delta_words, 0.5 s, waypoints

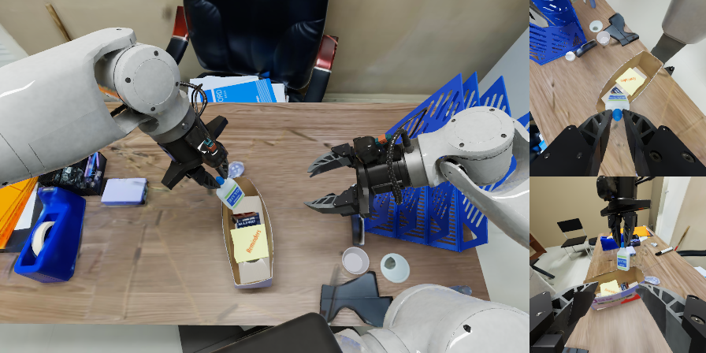R 88 514 221, -86 51 0, 9 16 98, 63. L -86 536 248, 31 94 -14, -58 7 -81, 14. Camera 770, 0 90 43, 100 0 0

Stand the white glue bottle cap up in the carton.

R right 130 near 50 tipnear 10 ccw 8 tipright 9 close 7 L right 50 near 110 tipaway 10 cw 31 tipleft 11 close 14
